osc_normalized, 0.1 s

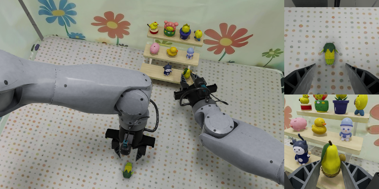R 558 -81 95, 88 36 -31, 38 -93 0, 26. L 253 65 70, -44 1 -90, 1 100 0, 47. Camera 112 -3 819, 43 8 -90, 18 -98 0

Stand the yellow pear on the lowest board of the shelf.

[0.000, 0.000, 0.000, 0.000, 0.000, 0.000, 0.73, 0.000, 0.001, -0.005, 0.001, 0.005, 0.004, -0.24]
